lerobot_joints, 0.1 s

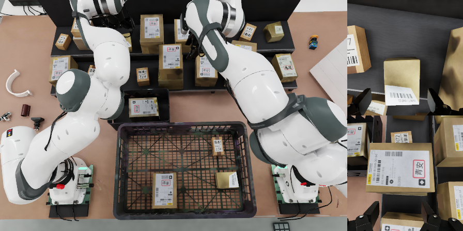R joints -81 -52 97 -95 72 101 -86, 498 -33 272, -2 34 -94, 100 3 -1, 71. L joints 110 -68 -98 -82 -66 94 2, 660 296 189, -1 -1 -100, 16 -99 1, 89. Camera -90 32 1040, 34 0 -94, -1 -100 -1
{"right_j1.pos": -80.8, "right_j2.pos": -52.0, "right_j3.pos": 96.7, "right_j4.pos": -95.1, "right_j5.pos": 72.2, "right_j6.pos": 101.4, "right_j7.pos": -86.1, "right_grip.pos": 79, "left_j1.pos": 110.0, "left_j2.pos": -67.9, "left_j3.pos": -97.9, "left_j4.pos": -82.1, "left_j5.pos": -66.5, "left_j6.pos": 94.1, "left_j7.pos": 1.7, "left_grip.pos": 100}

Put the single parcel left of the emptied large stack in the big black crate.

{"right_j1.pos": -80.8, "right_j2.pos": -52.0, "right_j3.pos": 96.6, "right_j4.pos": -95.1, "right_j5.pos": 72.2, "right_j6.pos": 101.6, "right_j7.pos": -86.3, "right_grip.pos": 80, "left_j1.pos": 110.1, "left_j2.pos": -68.9, "left_j3.pos": -99.1, "left_j4.pos": -82.9, "left_j5.pos": -67.2, "left_j6.pos": 95.8, "left_j7.pos": 2.3, "left_grip.pos": 100}
